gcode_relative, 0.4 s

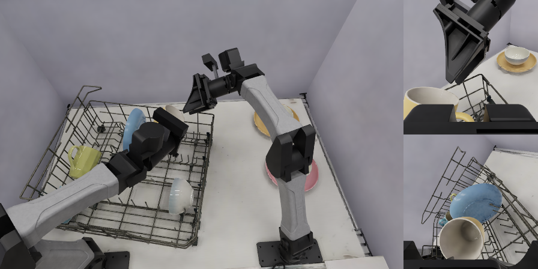R 401 -9 253, 2 92 -39, 51 -35 -79, 50. L 325 24 226, 79 -52 -32, -59 -79 -18, 6. Camera -105 -21 844, 57 -3 -82, -6 -100 0

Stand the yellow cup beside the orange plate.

T1 G91 G1 X0.3 Y0.0 Z-0.1 A-0.2 B0.3 C0.2 S49.7
T2 G91 G1 X0.0 Y-0.2 Z0.2 A0.0 B0.0 C0.0 S0.0
